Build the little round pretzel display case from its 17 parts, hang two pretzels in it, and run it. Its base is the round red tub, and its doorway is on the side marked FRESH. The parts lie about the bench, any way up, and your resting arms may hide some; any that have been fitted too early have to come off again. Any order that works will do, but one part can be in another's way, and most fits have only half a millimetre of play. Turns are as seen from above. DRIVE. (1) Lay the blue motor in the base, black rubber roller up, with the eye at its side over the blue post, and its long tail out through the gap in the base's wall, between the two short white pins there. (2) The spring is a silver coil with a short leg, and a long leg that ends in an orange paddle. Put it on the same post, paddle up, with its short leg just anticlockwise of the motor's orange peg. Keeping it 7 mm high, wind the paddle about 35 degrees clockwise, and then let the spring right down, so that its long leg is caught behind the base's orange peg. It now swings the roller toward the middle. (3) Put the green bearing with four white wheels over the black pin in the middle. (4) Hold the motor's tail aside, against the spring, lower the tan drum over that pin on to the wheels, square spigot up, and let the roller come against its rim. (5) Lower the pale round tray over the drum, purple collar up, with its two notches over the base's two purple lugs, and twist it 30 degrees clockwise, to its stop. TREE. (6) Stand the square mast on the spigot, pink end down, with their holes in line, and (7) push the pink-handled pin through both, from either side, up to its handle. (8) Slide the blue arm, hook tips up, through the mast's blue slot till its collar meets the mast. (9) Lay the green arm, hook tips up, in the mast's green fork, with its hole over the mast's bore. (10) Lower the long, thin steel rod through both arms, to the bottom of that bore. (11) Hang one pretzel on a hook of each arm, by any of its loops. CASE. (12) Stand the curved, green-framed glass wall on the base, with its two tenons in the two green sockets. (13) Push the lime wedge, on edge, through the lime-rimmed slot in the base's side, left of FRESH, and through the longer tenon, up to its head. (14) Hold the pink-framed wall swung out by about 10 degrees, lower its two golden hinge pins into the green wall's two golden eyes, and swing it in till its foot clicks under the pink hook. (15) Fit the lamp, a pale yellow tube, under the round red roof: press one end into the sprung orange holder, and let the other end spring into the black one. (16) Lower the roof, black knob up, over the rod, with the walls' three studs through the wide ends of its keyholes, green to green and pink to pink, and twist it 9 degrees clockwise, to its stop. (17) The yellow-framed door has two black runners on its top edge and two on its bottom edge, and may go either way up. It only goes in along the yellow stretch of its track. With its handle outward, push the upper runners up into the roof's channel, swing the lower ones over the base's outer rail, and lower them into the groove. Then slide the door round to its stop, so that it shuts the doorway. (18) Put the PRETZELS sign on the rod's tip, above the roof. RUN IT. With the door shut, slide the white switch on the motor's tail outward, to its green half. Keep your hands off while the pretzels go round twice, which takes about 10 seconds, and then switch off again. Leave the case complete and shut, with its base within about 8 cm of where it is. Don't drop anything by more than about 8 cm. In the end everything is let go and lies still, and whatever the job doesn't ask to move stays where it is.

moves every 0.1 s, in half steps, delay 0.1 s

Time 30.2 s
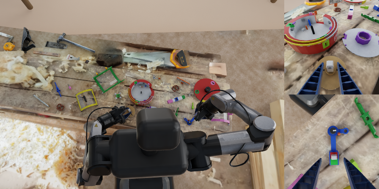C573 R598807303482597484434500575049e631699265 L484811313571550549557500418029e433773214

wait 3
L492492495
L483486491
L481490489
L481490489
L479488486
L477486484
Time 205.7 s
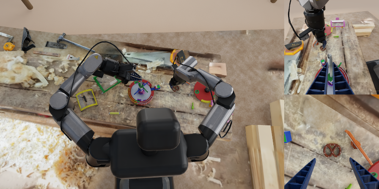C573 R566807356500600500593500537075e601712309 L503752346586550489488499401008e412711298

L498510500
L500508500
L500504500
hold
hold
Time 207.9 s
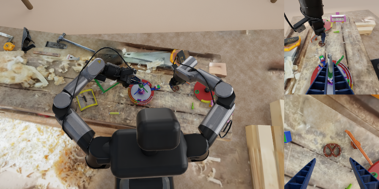C573 R566807356500600500593500537075e601712309 L503766346586550489488499401008e413718298

L498510500
L500510500
L500508502
L500508502
L500508500
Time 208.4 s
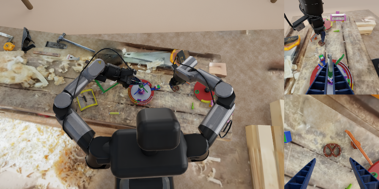C573 R566807356500600500593500537075e601712309 L503768346586550489488499401008e413719298

L500510500
L498510500
L498510500
L498510500
L500510500
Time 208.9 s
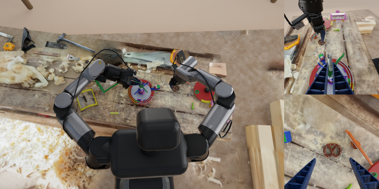C573 R566807356500600500593500537075e601712309 L503770346586550489488499401008e413720299

L500508502
L500504502
hold
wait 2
R500526500e496512502
R500572498e487538507
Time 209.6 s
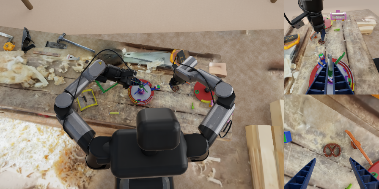C573 R565808356499600500593500537075e601713309 L503771346586550489488499401008e413720299

R505586490e488546505
R505552488e494528502
R502514496
hold
hold
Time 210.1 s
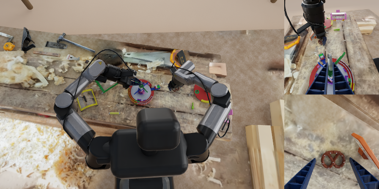C573 R565819355500600500593500537075e599719310 L503771346586550489488499401008e413720299

hold
R502500500500500498460
R502500500500500500460
R500500500500500500460
R500500498500500500460
R500500500500500500460
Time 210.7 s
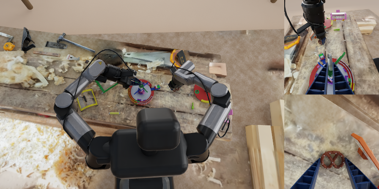C573 R565819355500600500593500537053e599719310 L503771346586550489488499401008e413720299

R500500500500500500460
R502482500
R500464500
R498454502
R496454502
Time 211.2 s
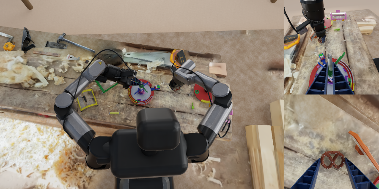C573 R566815355500600499593500537053e600717310 L503771346586550489488499401008e413720299

R498472502
R498488502
hold
hold
L500500500500500500517
L500500500500500500517
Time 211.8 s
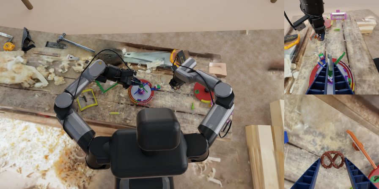C573 R566811355500600500593500537053e601714309 L503771346586550489488499401010e413720299

L500500500500500500513
hold
hold
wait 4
L490494501
L480488503
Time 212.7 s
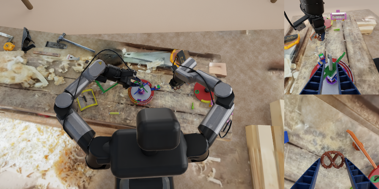C573 R566810355500600500593500537053e601714309 L503771346586550489488499401024e413720299

L478486504
L477484506
L476482504
L473480506
L475480506
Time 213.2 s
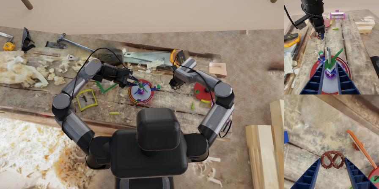C573 R566810355500600500593500537053e601714309 L497769346586550489488499401024e411719297

L479484507
L490488505502500500540
L498492504502500500540
L500494502502500500539
L498496502502500500520
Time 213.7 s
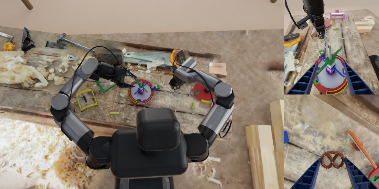C573 R566810355500600500593500537053e601714309 L494766347586551489487499401062e410717297

L498496504502500500508
L500496504
hold
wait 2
L468518506495494510500e494494496
L381564513487482537500e483476485
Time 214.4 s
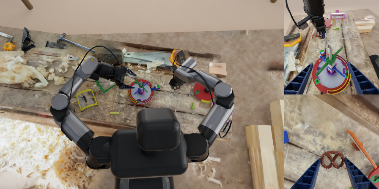C573 R566810355500600500593500537053e601714309 L493766348585552489488499401076e410716296

L266604515475464570500e470458470
L177602499465448590500e463448457
L292552493480466555500e478466472
L292526469480462551500e478468470
L257516444474452558500e477466464
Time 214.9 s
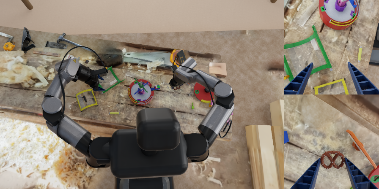C573 R566810355500600500593500537053e601714309 L439785348549587496524482405076e404708289

L283506444478458549500e478474466
L420498474491484517500e493490489
L486500495
hold
hold
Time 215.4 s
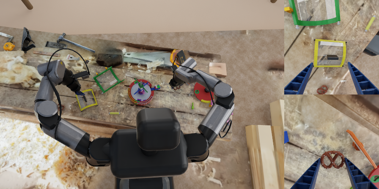C573 R566810355500600500593500537053e601714309 L407786340526596493549481415076e401704284

hold
L476518492495490508500e502506504
L416560476484466525500e505524512
L347600447475442544500e509544519
L311608418472432558500e509556519
L320582411476442558500e509554515
L378546435483464539500e507540511
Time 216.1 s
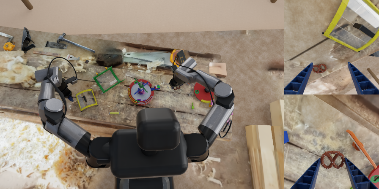C573 R566810355500600500593500537053e601714309 L376804329498598483583492445076e402711287

L450518470493486518500e504520506
L492506493
hold
hold
hold
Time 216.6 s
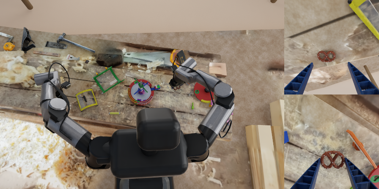C573 R566810355500600500593500537053e602714308 L366808323488597477589500455076e403716289

R498498500507498515490
R498498500512496529490
R503500492512498533490
R499500490512498535490
R493500489514498535490
R493500487516500533490
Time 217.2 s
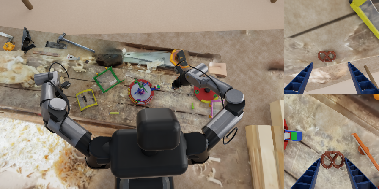C573 R563809355473596510589520542053e613714299 L366808323488597477589500455076e403716289

R487500483516500531490
R483500483518500531490
R477498480520500532490
R476498476518502531490
R470498474520504530490
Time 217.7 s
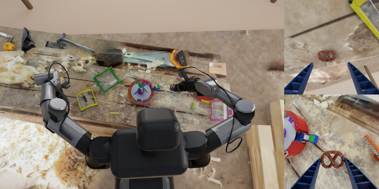C573 R558807353446580526579537548053e623716286 L366808323488597477589500455076e403716289

R468496474522506528490
R462494467522504526490
R458492467524506524490
R454488465526508524490
R451486460526508522490
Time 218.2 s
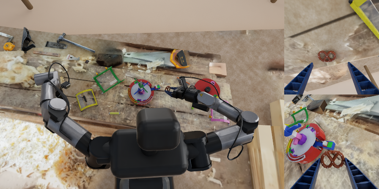C573 R547803347431557544571542557053e629725273 L366808323488597477589500455076e403716289

R451482462527510520490
R449478462529510516490
R450470464531510512490
R452466466533510510490
R454460469533510508490
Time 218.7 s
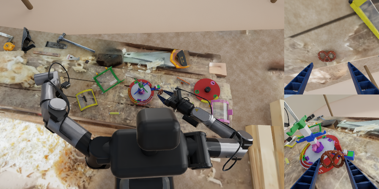C573 R534796339428532562569533564053e626745252 L366808323488597477589500455076e403716289

R458456471534510504490
R464450475534508500490
R468448478534508498490
R471446482534506496490
R477444484534506496490
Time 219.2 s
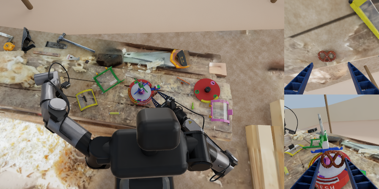C573 R524784333431511572572513568053e612761231 L366808323488597477589500455076e403716289

R486466499520504497490
R491492509506504500490e484510501
R489500509
R487502507
R489502507
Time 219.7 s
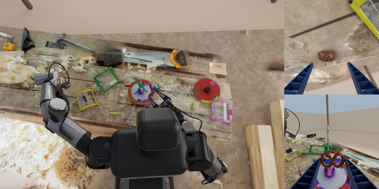C573 R519777333433501574574501567053e600767224 L366808323488597477589500455076e403716289

R487502507502500498490e491510509
R489502507e488510505
R496502506
hold
hold
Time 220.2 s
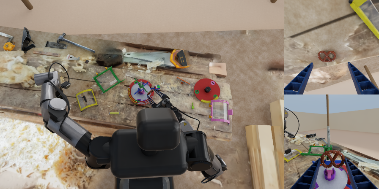C573 R517777334433500574574500567053e600769227 L366808323488597477589500455076e403716289

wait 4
R498502502e502500506
R494504506498502500490e526494528
R489502509
R481500509
R481500513
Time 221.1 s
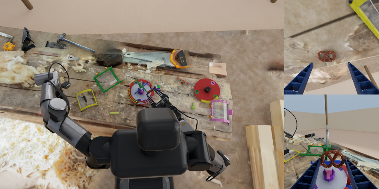C573 R517778336434501575575501566053e605768232 L366808323488597477589500455076e403716289

R481500513
R487498507
R494506504
R498512502
R500512502
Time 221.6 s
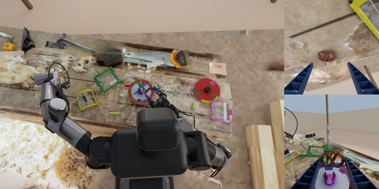C573 R513778338433501575575500567053e607768239 L366808323488597477589500455076e403716289

R502512502
R502512502
R504514502
R502512500
R504508502
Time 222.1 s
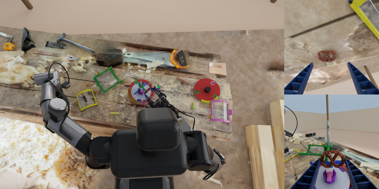C573 R513781338433501574574500567053e599771233 L366808323488597477589500455076e403716289

R504504502
hold
hold
hold
R500500500500500500526
R500500500500500500526
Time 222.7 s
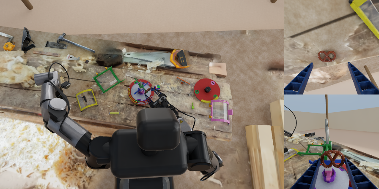C573 R514782339434501575575500566055e597772231 L366808323488597477589500455076e403716289

R500500500500500500522
hold
hold
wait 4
R518500479
R535500460
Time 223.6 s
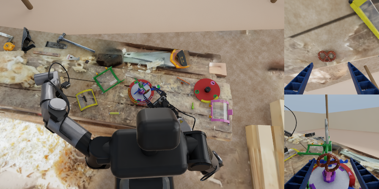C573 R514782338433501574574500567078e597772230 L366808323488597477589500455076e403716289

R553504462501500492500
R556506468501498482500
R552508480504492472460
R545510489504488466460
R544510495507486462469
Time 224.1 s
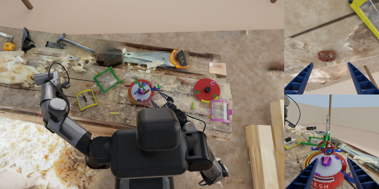C573 R526784330431510572571489569056e602764221 L366808323488597477589500455076e403716289

R540506495509484463488
R538508495509484463500
R538508495509482463500
R537506493509482465500
R538508495509482465500
